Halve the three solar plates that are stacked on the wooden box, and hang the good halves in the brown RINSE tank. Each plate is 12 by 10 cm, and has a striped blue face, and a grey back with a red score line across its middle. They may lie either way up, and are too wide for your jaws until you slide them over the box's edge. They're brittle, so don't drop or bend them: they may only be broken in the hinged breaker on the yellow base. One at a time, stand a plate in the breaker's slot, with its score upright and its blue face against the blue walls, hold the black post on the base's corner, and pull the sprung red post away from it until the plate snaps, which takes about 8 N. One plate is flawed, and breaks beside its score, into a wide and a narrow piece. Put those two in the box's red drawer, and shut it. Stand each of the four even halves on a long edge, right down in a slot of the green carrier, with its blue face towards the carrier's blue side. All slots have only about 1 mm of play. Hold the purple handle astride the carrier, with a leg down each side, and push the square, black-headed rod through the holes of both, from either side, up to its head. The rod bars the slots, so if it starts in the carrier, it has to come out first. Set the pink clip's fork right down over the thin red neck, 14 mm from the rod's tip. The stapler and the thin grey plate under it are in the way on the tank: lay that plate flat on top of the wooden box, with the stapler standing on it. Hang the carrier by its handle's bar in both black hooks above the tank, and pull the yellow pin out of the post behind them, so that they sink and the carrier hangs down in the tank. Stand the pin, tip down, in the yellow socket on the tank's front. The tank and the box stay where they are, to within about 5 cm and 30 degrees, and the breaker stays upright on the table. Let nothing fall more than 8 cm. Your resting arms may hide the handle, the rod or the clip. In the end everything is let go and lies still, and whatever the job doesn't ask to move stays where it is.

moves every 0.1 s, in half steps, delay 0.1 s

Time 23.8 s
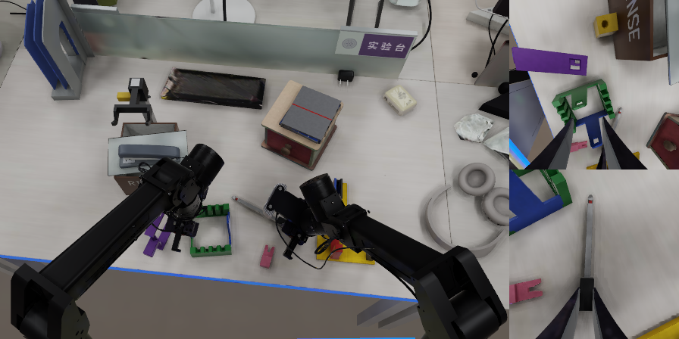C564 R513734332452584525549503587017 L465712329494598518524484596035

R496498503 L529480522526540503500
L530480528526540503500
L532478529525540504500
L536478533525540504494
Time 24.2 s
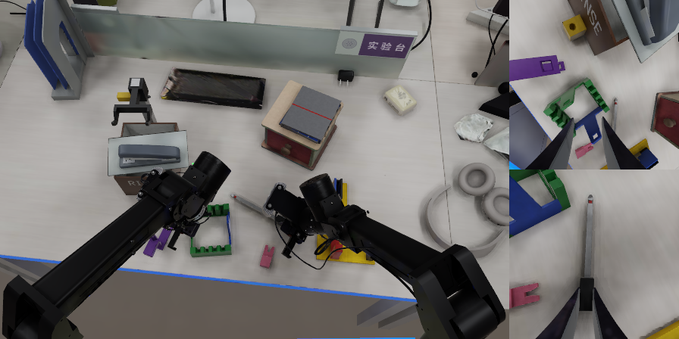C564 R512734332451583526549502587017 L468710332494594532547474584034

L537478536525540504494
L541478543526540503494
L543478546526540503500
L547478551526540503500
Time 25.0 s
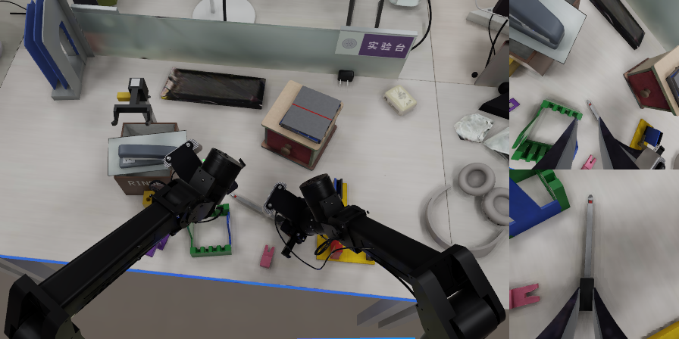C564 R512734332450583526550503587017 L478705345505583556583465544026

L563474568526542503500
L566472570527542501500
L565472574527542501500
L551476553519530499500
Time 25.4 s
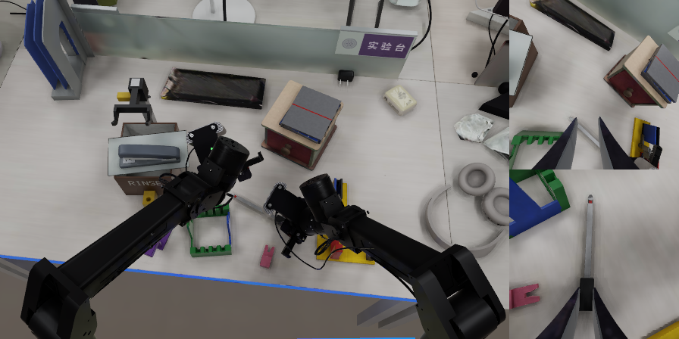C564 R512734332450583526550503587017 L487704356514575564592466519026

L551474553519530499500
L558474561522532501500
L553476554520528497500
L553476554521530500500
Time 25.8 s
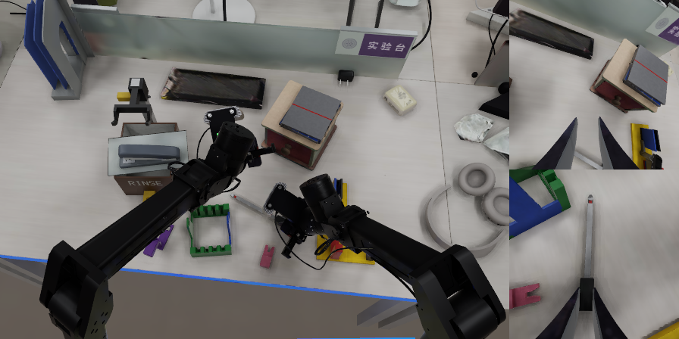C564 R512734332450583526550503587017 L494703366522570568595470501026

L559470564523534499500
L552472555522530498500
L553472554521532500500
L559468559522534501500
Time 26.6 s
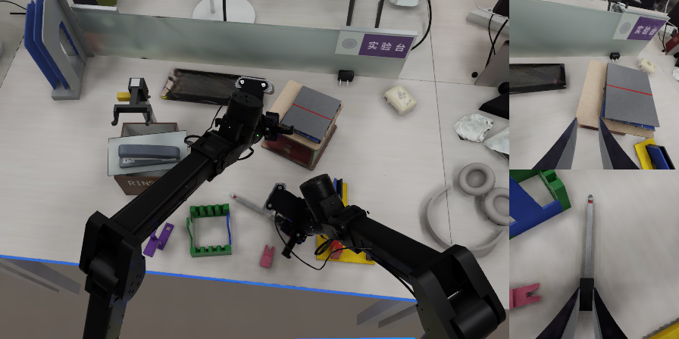C564 R512734332450583525550503587017 L507701385538561570592479467026

L537478529514522499500
L532482524511518497500
L531482523510514494500
L529486522508512493500
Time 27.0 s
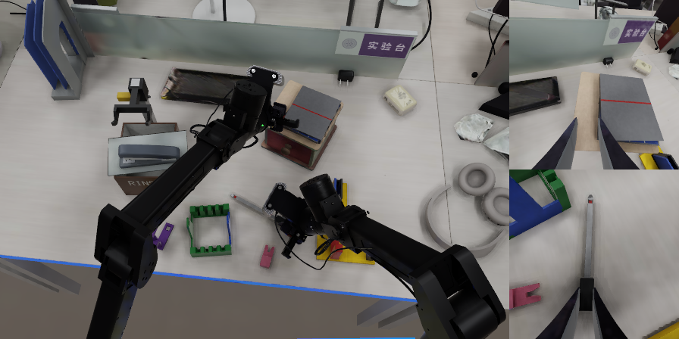C564 R512734332450583525550503587017 L511700391543558569589483458026

L526486519507512495500
L524484515507512495500
L524482515508510493500
L524482515508510493500
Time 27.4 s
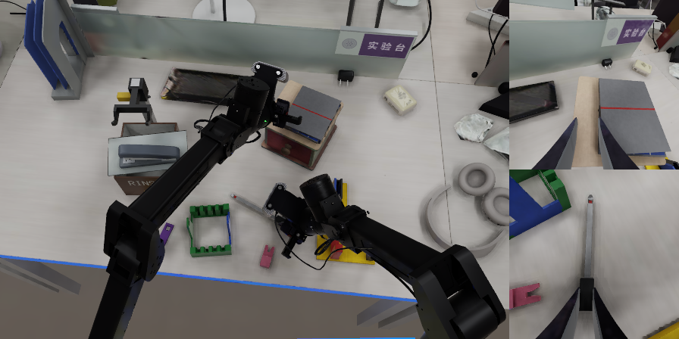C564 R512734332450583525550503587017 L513702394545557568588485455026

L524482515508510493500
L522482510507510495500
L518480505506508494500
L517480502507508492500
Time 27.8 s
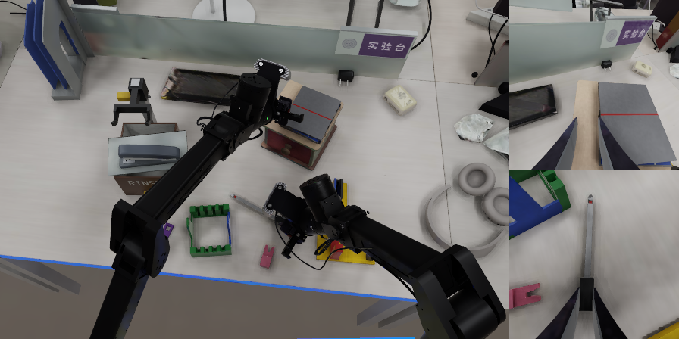C564 R512734332450583525550503587017 L515702396545557568588485454026

L517480502507508492500
L517478502507508492500
L514476503507508492500
L514478503507508492500
L515478501507506492500
L517478502507506492500
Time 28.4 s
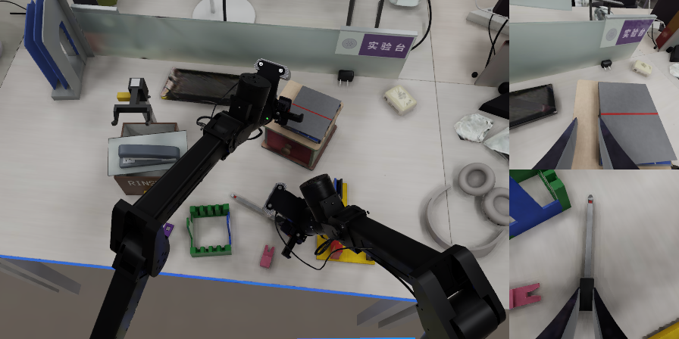C564 R512734332450583525550503587017 L514702396546557568587485454026

L517478502507506492500
L514476503508506493500
L514476503508506493500
L516476504507506492500
L516474504507506492500
L516474504507506492500
L514480503507506492500
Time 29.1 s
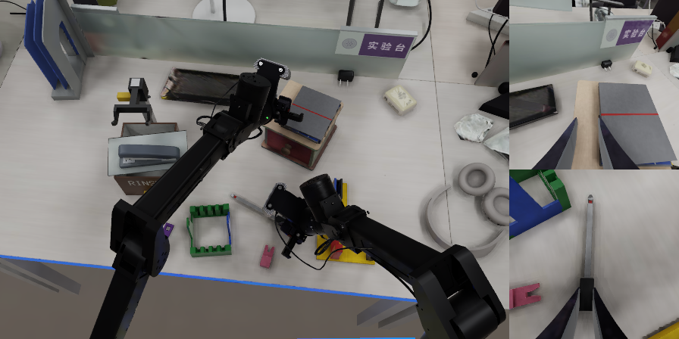C564 R512734332450583525550503587017 L514702396546557568587485454026

L515480501507506492500
L517480502507506492500
L516476504509506491500
L516474504509506491500
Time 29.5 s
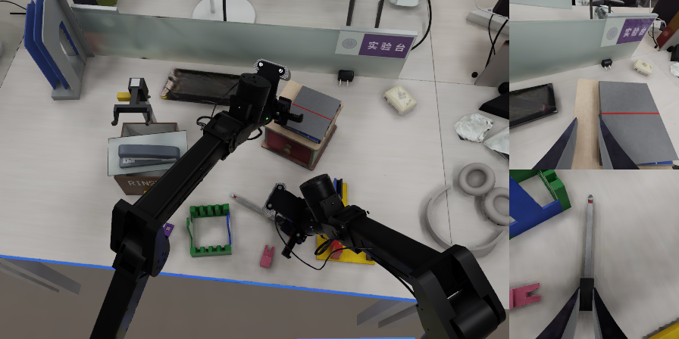C564 R512734332450583525550503587017 L514703396545558568587485454026

L514474503507506492500
L514470503507506492500
L516470504508506493500
L517476502507506492500
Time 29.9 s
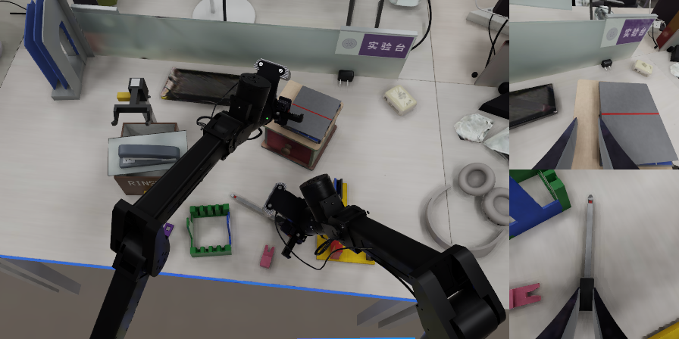C564 R512734332450583525550503587017 L514702396546557568587485454026

L514478503507506492500
L514478503507506492500
L515478501507506492500
L515478501507506492500
L515478501507506492500
L516474504507506490500
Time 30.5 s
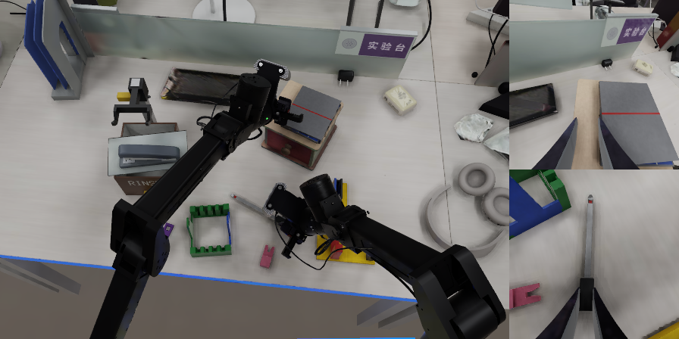C564 R512734332450583525550503587017 L514703396545558568588485454026

L516474504507506490500
L517474502509506491500
L517474502508508493500
L514472503507506492500
L516470504507506490500
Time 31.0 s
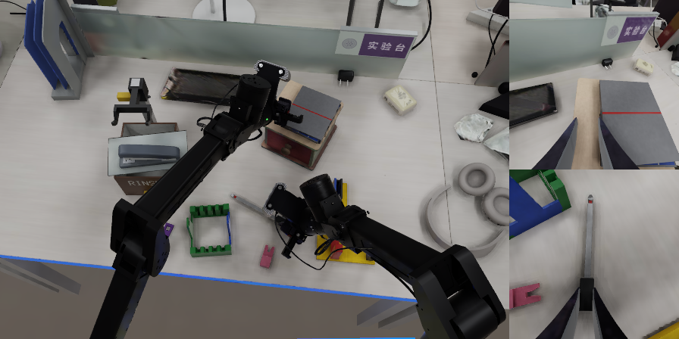C564 R512734332450583525550503587017 L514703396545558568588486454026

L517474502507506492500
L517476502507506492500
L514476503507506492500
L514478503507506492500
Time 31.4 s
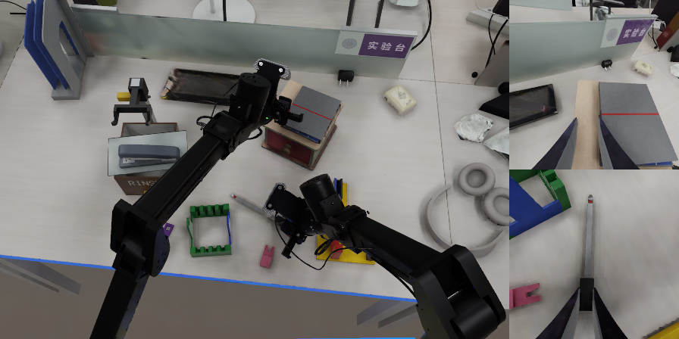C564 R512734332450583525550503587017 L514702396545557568588486454026

L514478503507506492500
R502500501501500498518 L517478502507506492500
R502500501501500498518 L517478502507506492500
R499498502500500500514 L514478503507506492500
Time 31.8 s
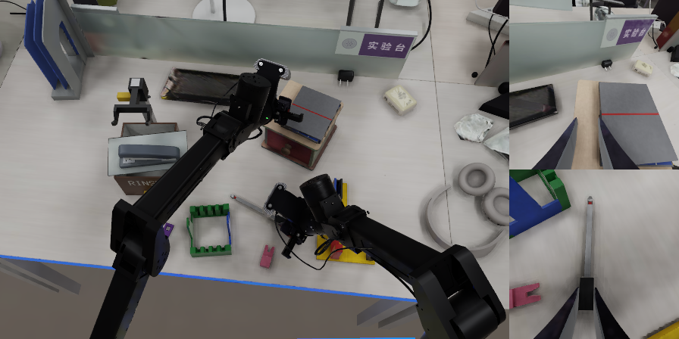C564 R513734332451583526550503587026 L514702396545557568588486454026

R496496503 L514478503507506492500
R496496503 L515478501507506492500
R496496503 L517478502507506492500
R496496503 L516478504507506492500
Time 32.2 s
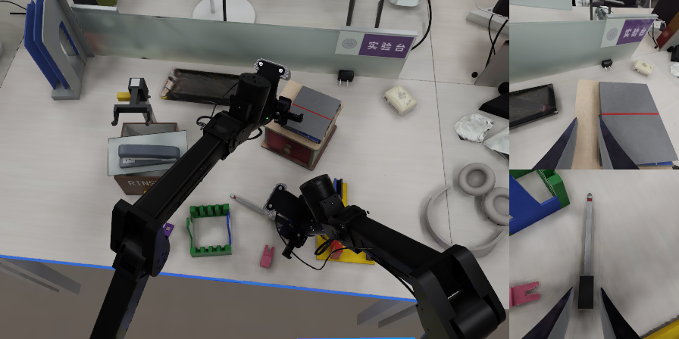C564 R513734332451584525550503586033 L514703396545558568588486454026

R496496503 L514476503507506490500
R496496503 L514476503507506492500
R507468499504498502500 L517476502507506492500
R516440495505496503500 L517472502507506490500
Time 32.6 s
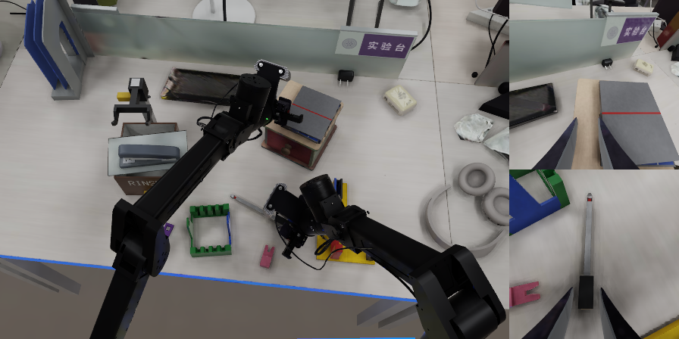C564 R513734332451584525550503586033 L514703396545558568588486454026

R519432494506496501500 L515476501507506492500
R521448507516488500500 L515476501507506492500
R526462519527482501500 L516474504507506492500
R529464530536478501500 L514474503507506490500
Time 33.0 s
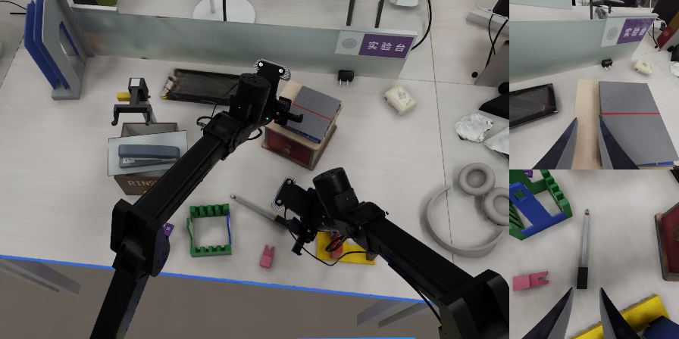C564 R516724332450581529548499588033 L514703396545558568588486454026

R525460534539474503500 L514476503507506490500
R522456535541474504506 L517476502507506492500
R521458532541474504506 L517468502509508491500
R521458532542474502505 L517470502509506491500
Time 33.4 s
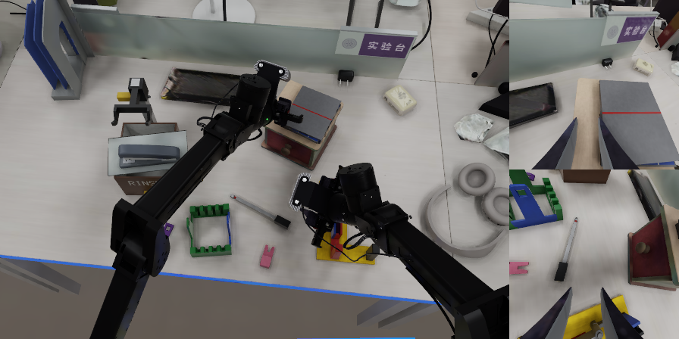C564 R524716338443572541535477591037 L514703396545558568588486454026

R520458534542474502500 L517474502507506490500
R522460535542474502500 L516468504507506490500
R521464532542474502500 L516468504507506490500
R522470530542474502500 L517468502509506491500
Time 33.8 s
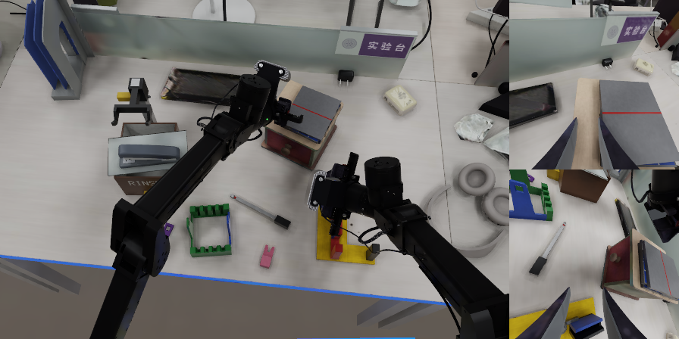C564 R529710344436560549523455586040 L514703396545558568588486454026

R522474530542474502500 L517474502507508492500
R522478530542474502500 L514474503507506492500
R520480529542474502500 L515472501507506490500
R520484529542474502500 L534486500507508492500
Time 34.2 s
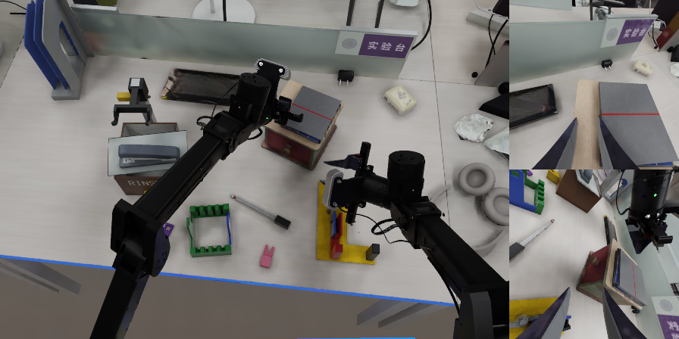C564 R534706350429548552514437576040 L514702396545557568588486454026

R522484530542474502500 L554492502509508491500
R523484533544474503500 L554500502509506491500
R522486530544474503500 L549508497507506492500
R523492529544474503500 L533504502507506492500
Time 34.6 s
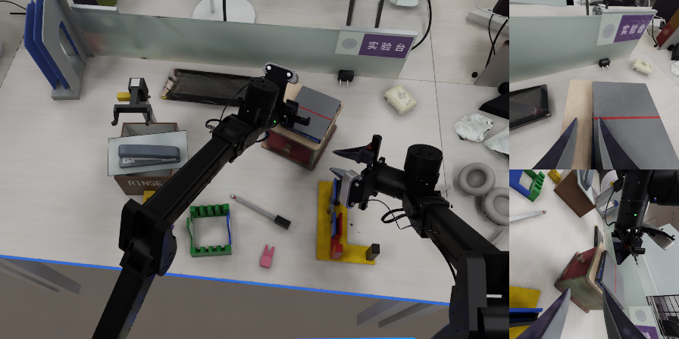C564 R540705356421534551505421560040 L518705396546557568587486453026

R523496529544474503500 L522502505507506490500
R523500529545474502500 L515500506507506492500
R524500527543474501500 L513500500503506495500
R515498515529484502500 L510500499500504496500
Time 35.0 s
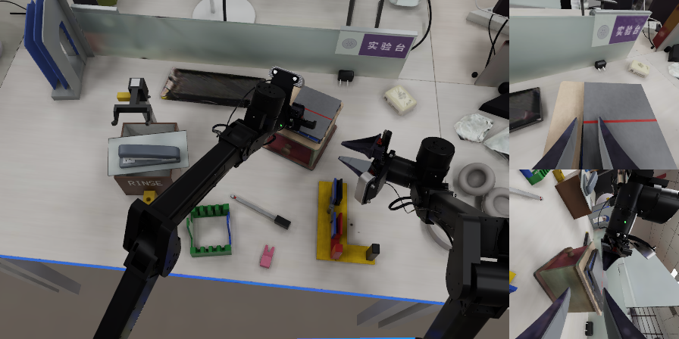C564 R546706363412518545499407536040 L522707396547554570587486452026

R512498511524486502500 L510500499500504496500
R512498516527484501500 L511500497500506496500
R514504517524484502500 L513500498500506496500
R511502508516490500500 L511500497500506496500
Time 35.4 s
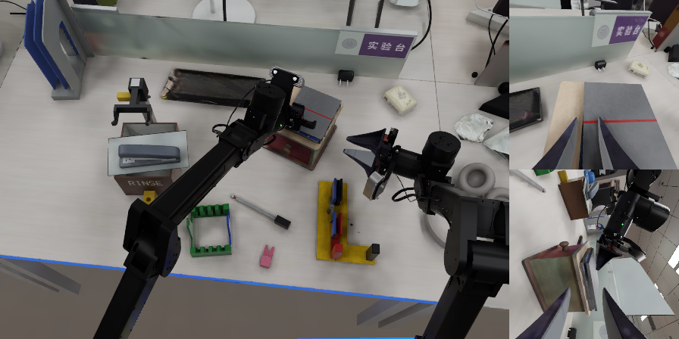C564 R548706366409511539498402522040 L522707396547554570587486452026

R506500506513492500500 L511500497500506496500
R507500508513492500500 L510500499500506496500
R511504508512492502500 L510500499500506496500
R511502508512492502500 L511500497500506496500
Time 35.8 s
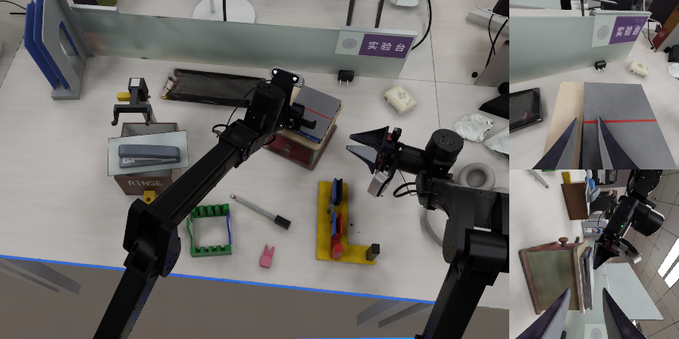C564 R551707368406506534497401510040 L522707396547554570587486452026

R510502510513492500500 L511500497500506496500
R509500509511494501500 L510500499500506496500
R504500505506496501500 L511500497
L511500497
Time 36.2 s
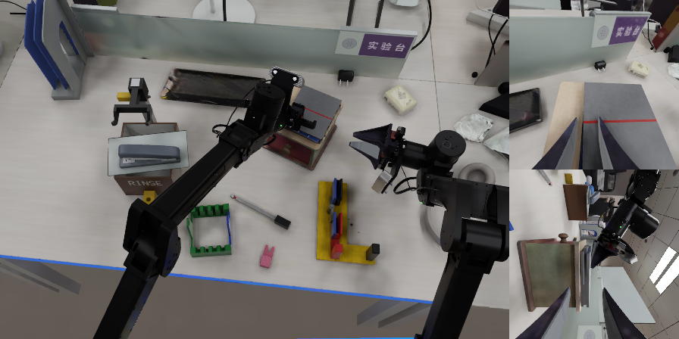C564 R552708370405503530497400502040 L522707396548554570587486452026

L509500496
L509500496
L509500496
L511500497
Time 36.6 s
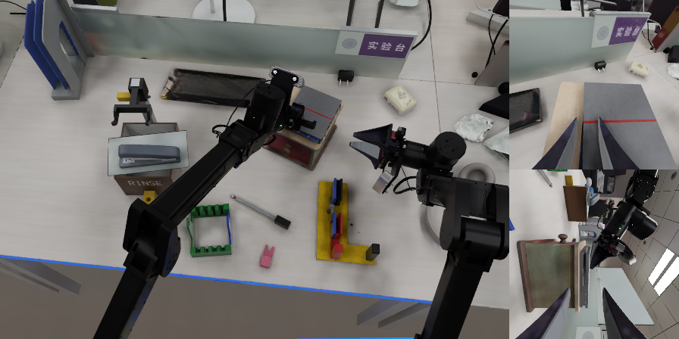C564 R552708370405503530498400501040 L522707396548553570587486452026

L511500497
L509500496
L509500496
L511500497
L511500497
L511500497
L509500496
L521500491
L531500485
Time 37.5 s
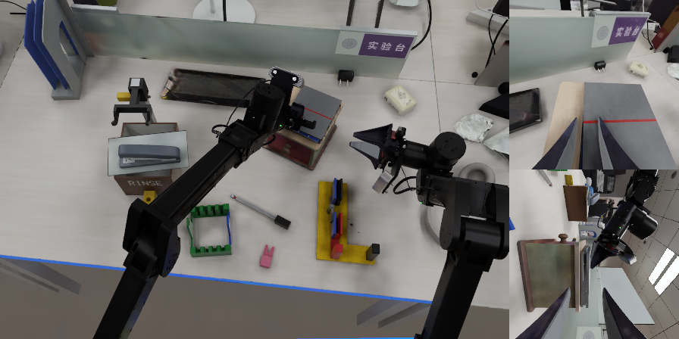C564 R553708370405503530498400502040 L522707396548553570586486452026

L525500488
L531500485
L534500484
L534500484
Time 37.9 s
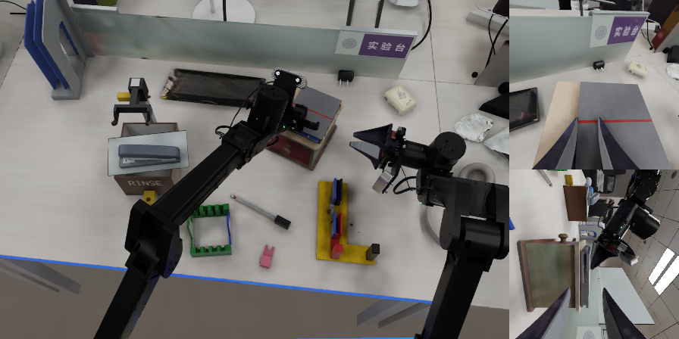C564 R553708370405503530498400502040 L524707395547553570587486453026

L528500486499506497500
L527500488499506497500
L527500488499506497500
L529500484500506496500
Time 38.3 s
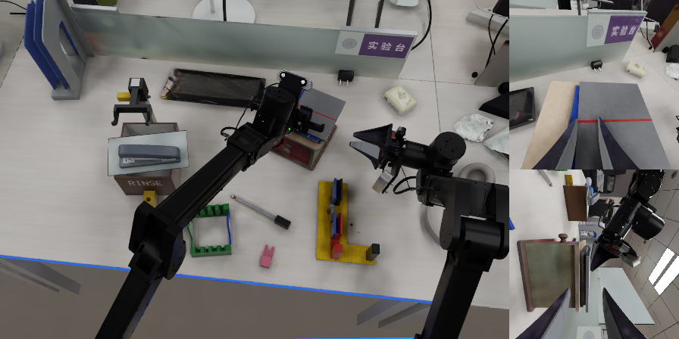C564 R553708370405503530498400502040 L527707394546554570587486453026

L528500486500506496500
L526498487500506496500
L526498487499508497500
L522498489500508496500
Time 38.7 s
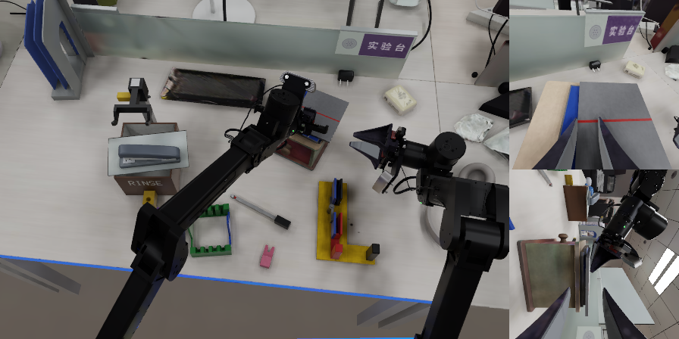C564 R553708370405503530498400502040 L528707393546554571587487453026

L519498490500506496500
L518498492500506496500
L518498492499506497500
L516498491499506497500
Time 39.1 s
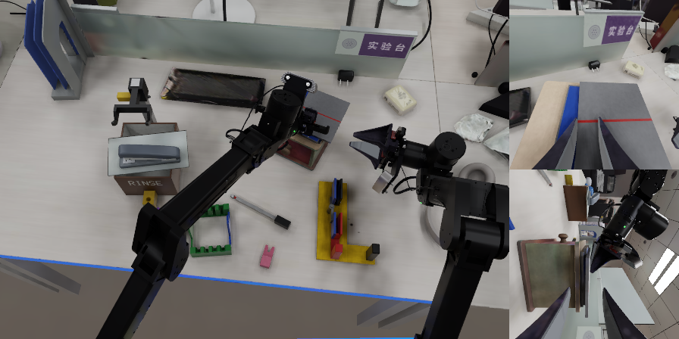C564 R553708370405503530498400502040 L529707393546554571587487453026

L516498491500506496500
L518498492500508496500
L516498491500508496500
L516498491497508496500
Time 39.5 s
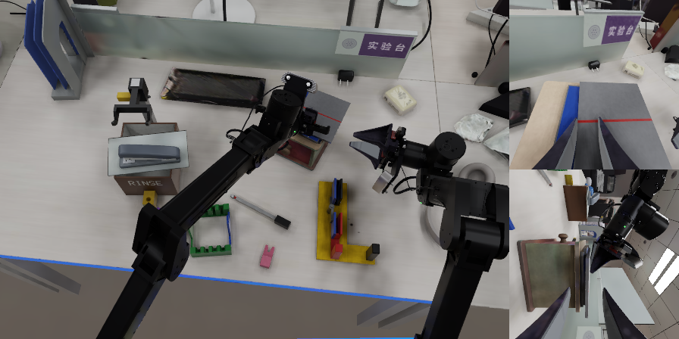C564 R553708370405503530498400502040 L529707393546553571587487453026

L516498491497508496500
L516498491500506496500
L517498493500506496500
L515498492500506496500
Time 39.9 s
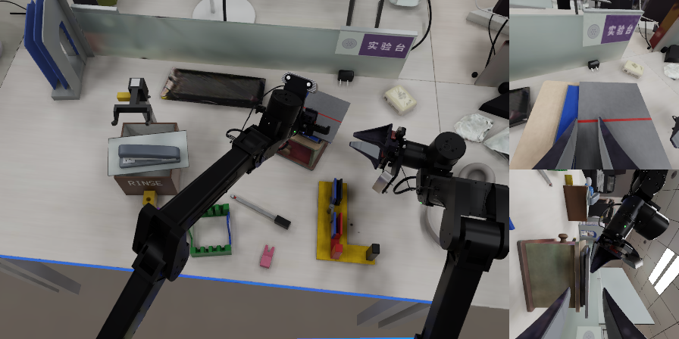C564 R553708370405503530498400502040 L529707393546554571587486453026

L515498492500506496500
L515498492500506496500
L515498492499506497500
L515498492499506497500
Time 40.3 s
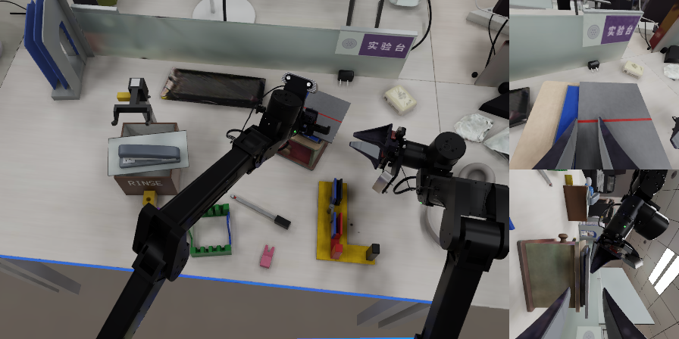C564 R553708370405503530498400502040 L529707393546553571587486453026

L515498492499506497500
L515498494500506496500
L515498494500506496500
L515498494500506496500
L519498490500506496500
L525498488500506496500
L525498488500506496500
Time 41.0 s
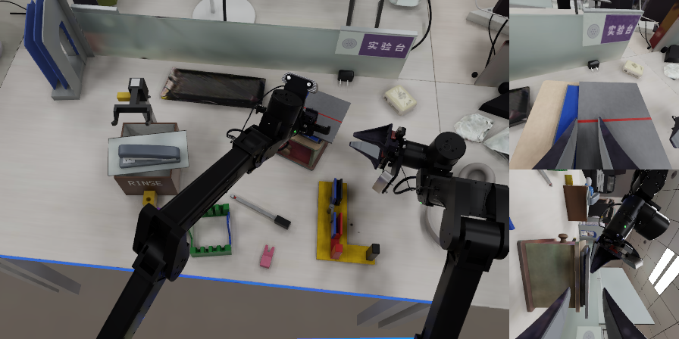C564 R553708370405503530498400502040 L529707393546554571587486453026

L528498486500508496500
L530498487500508496500
L527498488500506496500
L522498489500506496500
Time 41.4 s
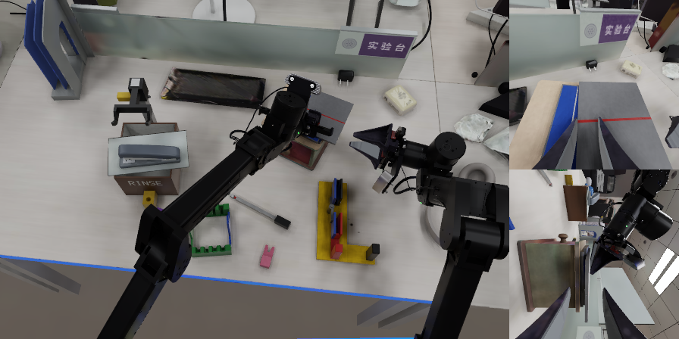C564 R553708370405503530498400502040 L531707392546554570587486453026

L518498492500506496500
L517498493500506496500
L517498493500506496500
L517498493500506496500
L517498493500506496500
L515498492500506496500
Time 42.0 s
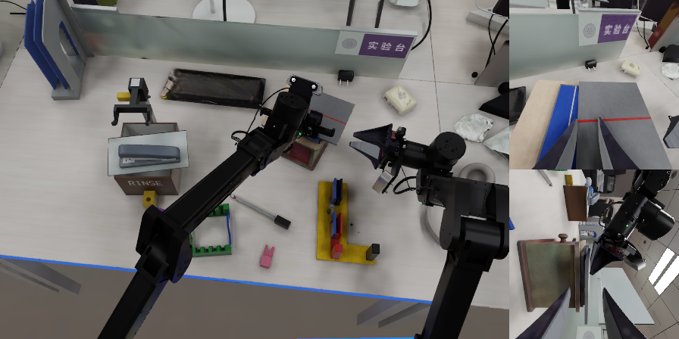C564 R553708370405503530498400502040 L532707391546554571587486453026

L515498492500506496500
L512498495499506497500
L509498496
L506498497
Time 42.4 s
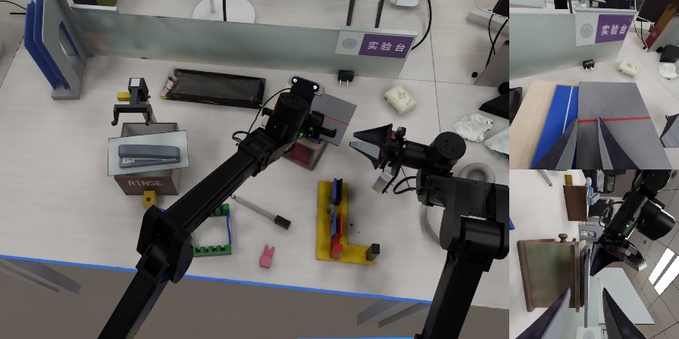C564 R553708370405503530498400502040 L533707391548554570587485452026

L506498497
L506498497
L506498497
L506498497
L506498497
L504498497
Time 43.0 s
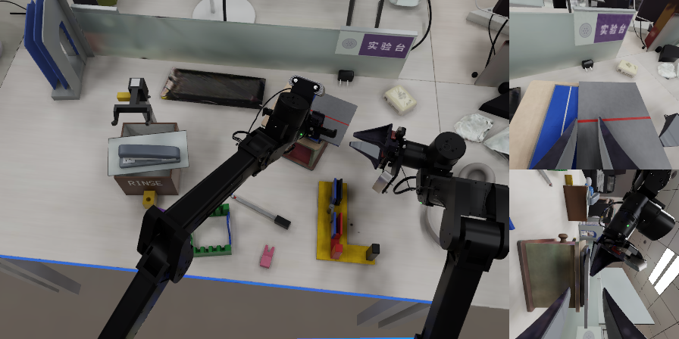C564 R553708370405503530498400502040 L533707391548554569586485451026

L503498499
hold
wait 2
R499500502500510500500 L493498505
R499498506499518502500 L483496511
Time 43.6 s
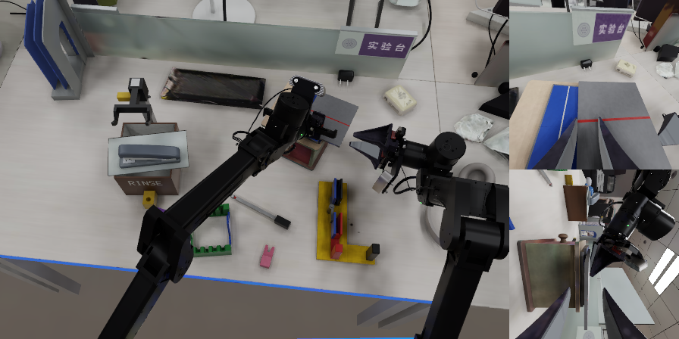C564 R553708370405503531498400502040 L533707390549554569586484451026

R484496512500514500500 L476480514
R469492515503506499500 L473464512
R464494512 L456458517
R472494510 L446456523507496499500
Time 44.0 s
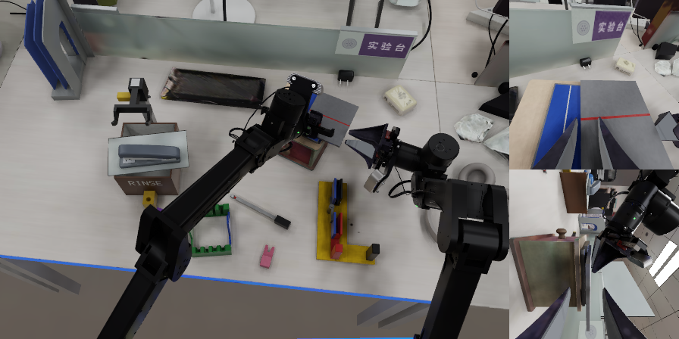C564 R549708372407503537498400503040 L532707390550556566585483449026

R482496508 L451458523507496499500
R490496506 L461458522508496498500
R491498504 L465466518508498498500
R491498504 L470468513507498499500
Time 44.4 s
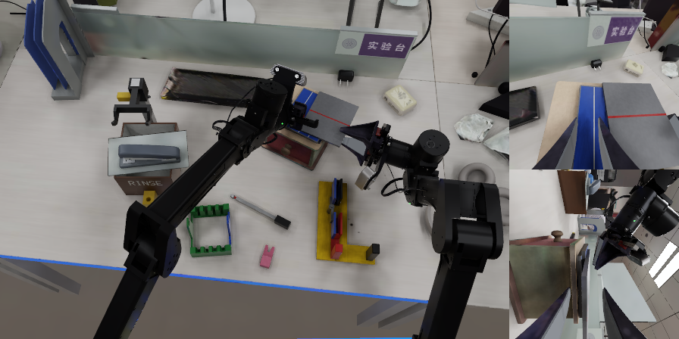C564 R545708374407503537498400503040 L523704394549556567586484451026

R494498503 L475466512508498498500
R494500503 L477466513508498498500
R495500502 L480466512508498498500
R495500502 L476468514508496498500
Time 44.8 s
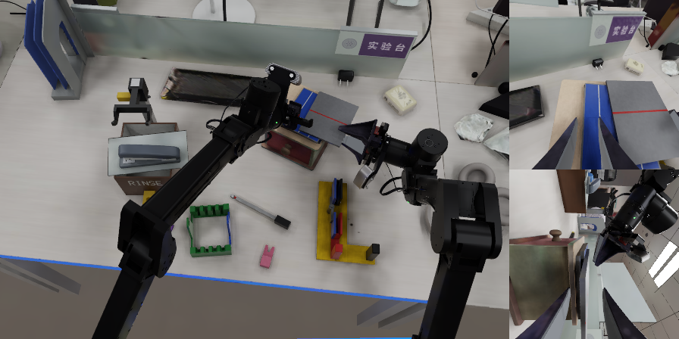C564 R545707374407503538498400502041 L521704394550557566585484450026

R495500502 L474468515508496498500
R495500502 L479468514508498498500
L487468511508498498500
L493470510508498498500
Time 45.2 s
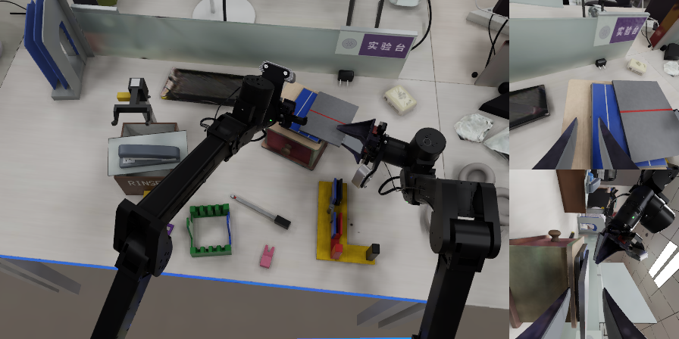C564 R544707375407503538498400502041 L518704395549557566585484450026

L493470508508498498500
L493470508508498498500
L493470508508498498500
L493470508508496498500
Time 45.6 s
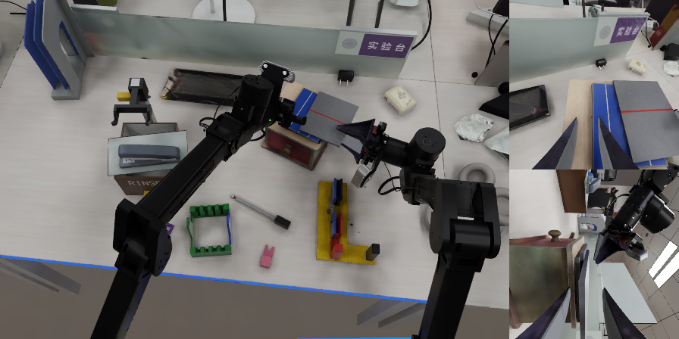C564 R544707375407503538498400502041 L517704395549557566585483450026

L493470508508496498500
L491470509508496498500
L490470510508496498500
L493470510510496499500
L493468510510496499500
L493468510508496498500
L490470510508496498500
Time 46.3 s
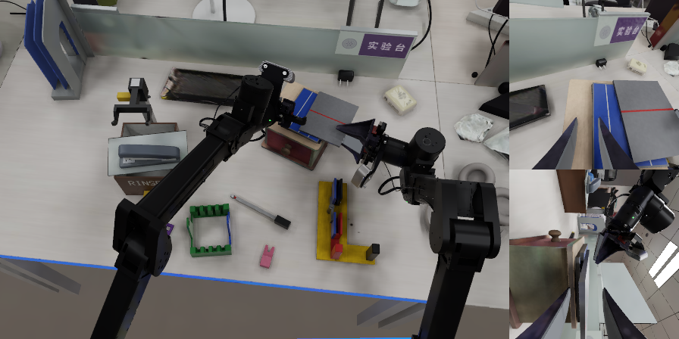C564 R544707375407503538498400502041 L517704395549557566585484450026

R500500500500500500488 L490470510508496498500
R500500500500500500488 L493470510508496498500
R500500500500500500493 L493470510508496498500
L491470509508496498500
